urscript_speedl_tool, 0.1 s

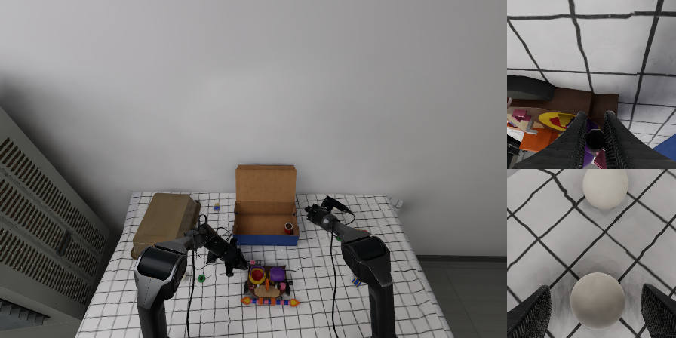R 316 906 562, 39 81 43, 75 0 -67, 65. L -34 894 350, 60 79 -14, 4 14 99, 13. Camera 936, 0 73 69, 100 0 0

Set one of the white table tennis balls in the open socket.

speedl(in_tool([0.000, 0.000, 0.000, 0.06, -0.04, 0.01]), a=5) # right
rq_move(100) # right
speedl(in_tool([0.000, 0.000, 0.000, 0.00, 0.00, 0.00]), a=5) # left
rq_move(238) # left
